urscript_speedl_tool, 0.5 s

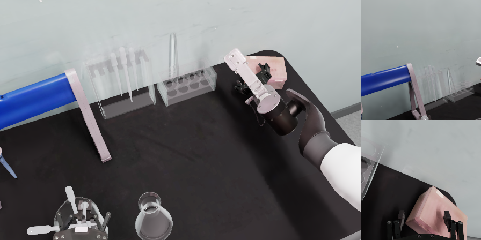R 203 740 660, -6 46 88, 76 -55 34, 70. L -173 602 217, -3 -7 100, 99 14 4, 7. Camera 796, 0 83 56, 100 0 0

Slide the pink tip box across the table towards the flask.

speedl(in_tool([-0.012, -0.009, 0.012, 0.00, 0.00, 0.00]), a=5) # right
rq_move(0) # right
speedl(in_tool([-0.043, 0.012, -0.002, 0.00, 0.00, 0.05]), a=5) # left
rq_move(255) # left
